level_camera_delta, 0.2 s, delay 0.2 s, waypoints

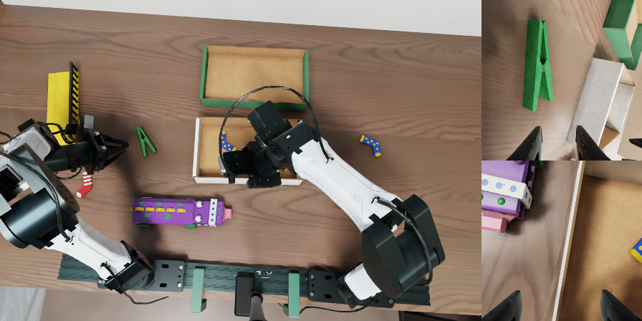R 25 819 234, -41 91 -2, -16 -4 99, 51. L -291 850 311, 70 59 39, 51 -80 31, 23. Camera 925, 1 95 31, 100 -1 0

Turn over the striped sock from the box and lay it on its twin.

R530500550512485462490 L500498500501500499499
